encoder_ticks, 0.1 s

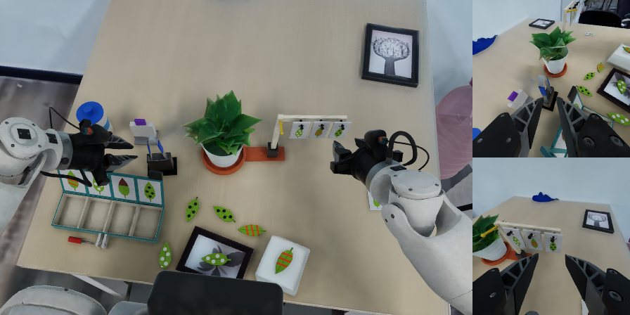R joints -86 -21 73 -124 80 34 -22, 465 -214 182, 74 30 -60, 33 -94 -6, 45. L joints 102 -26 -101 -109 -23 29 -58, 395 265 165, 40 -58 -71, -87 -49 -9, 23. Camera 20 -25 988, 43 6 -90, 13 -99 0
1065,1804,2882,642,2956,2438,1795,45,3213,1754,897,804,1783,2383,1384,23

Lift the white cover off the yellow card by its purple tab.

1065,1804,2882,642,2956,2438,1795,44,3095,1784,1008,857,1791,2365,1359,24
